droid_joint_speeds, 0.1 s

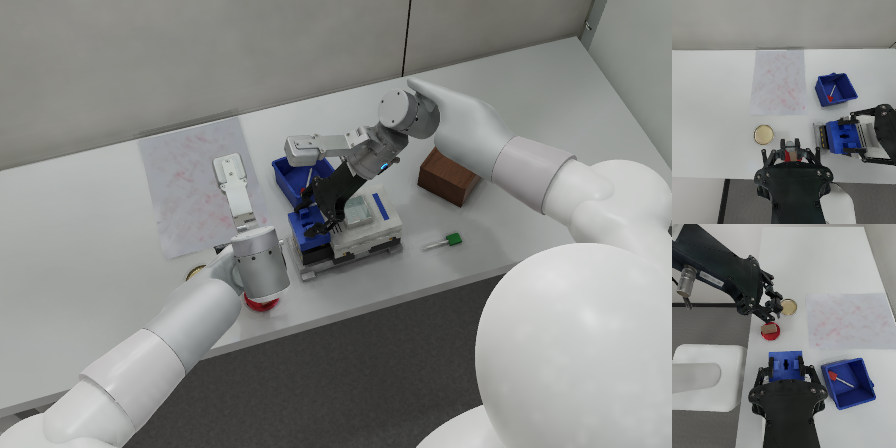R joints 85 4 -100 -36 55 13 64, 550 100 132, -5 66 -75, 100 7 0, 44. L joints -89 53 100 -109 -129 17 62, 525 218 147, 64 5 -77, 7 -100 -1, 18. Camera -76 235 1119, 51 -15 -84, -28 -96 0

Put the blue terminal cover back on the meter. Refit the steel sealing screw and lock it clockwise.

[-0.06, -0.05, -0.01, 0.09, -0.01, -0.06, -0.01, 1.00, 0.00, 0.00, -0.01, 0.00, 0.00, 0.00, 0.00, 1.00]
